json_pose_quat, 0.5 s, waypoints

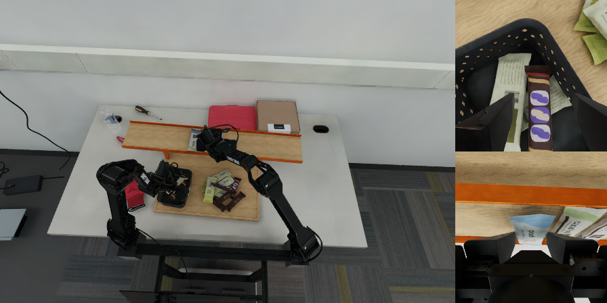R 482 27 191, 70 1 -71, -2 100 -1, 44. L 279 201 111, 42 -29 -86, -56 -83 0, 49. Camera -164 -39 1213, 51 1 -86, 7 -100 3
{"right": {"position": [0.482, 0.027, 0.191], "rotation": [0.381, -0.013, 0.924, -0.002], "gripper": 0.044}, "left": {"position": [0.279, 0.201, 0.111], "rotation": [0.081, 0.921, -0.283, 0.255], "gripper": 0.049}}

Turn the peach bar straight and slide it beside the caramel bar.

{"right": {"position": [0.482, 0.027, 0.179], "rotation": [0.381, 0.002, 0.925, -0.009], "gripper": 0.029}, "left": {"gripper": 0.048}}
